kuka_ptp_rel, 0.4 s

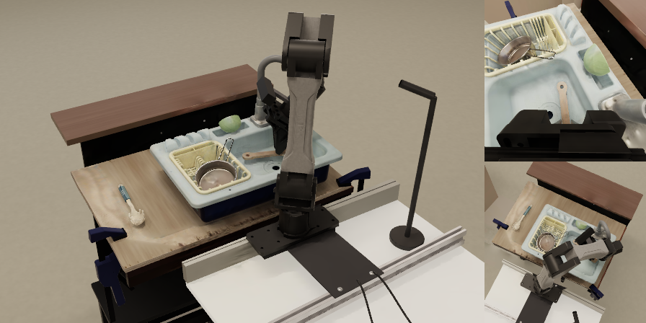R joints -39 105 65 -63 -35 -110, 258 -128 56, 24 56 -80, 92 -39 1, 18. Camera -832 593 911, 72 -40 -57, -49 -87 0

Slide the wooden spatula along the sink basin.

PTP_REL {A1 -0.22, A2 0.84, A3 -0.62, A4 1.61, A5 -0.85, A6 0.57}
GRIP(0.0)
